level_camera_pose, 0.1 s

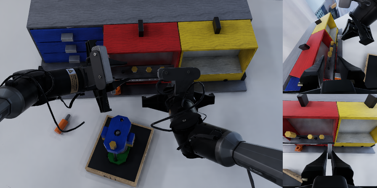R 82 647 374, -4 61 79, 100 0 5, 10. L -40 603 392, 79 42 44, 21 50 -84, 32. Camera 755, 0 88 48, 100 0 0
R520662343496561579600500505010 L490651348579542544521550416032

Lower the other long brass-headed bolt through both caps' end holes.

R520662343496561579600500505000 L490650348580542544521549416032
